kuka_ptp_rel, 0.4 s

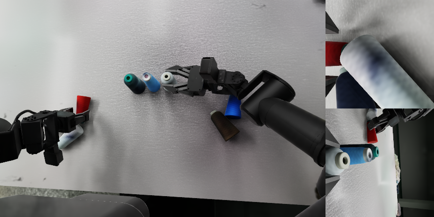R joints 151 -128 -102 -78 -46 -36 37, 346 -105 74, 17 96 -21, 98 -18 -4, 42. L joints 15 64 -29 -132 -96 -33 -53, 247 229 29, 43 -6 -90, 14 99 0, 64. Camera 150 -199 698, 16 17 -97, 1 -98 -17

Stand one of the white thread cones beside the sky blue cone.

R: PTP_REL {A1 0.03, A2 -0.01, A3 0.01, A4 0.07, A5 -0.02, A6 -0.08, A7 -0.05}
R: GRIP(58.9)
L: PTP_REL {A1 -0.87, A2 -0.97, A3 -0.53, A4 1.11, A5 -0.24, A6 -0.85, A7 0.17}
L: GRIP(24.7)
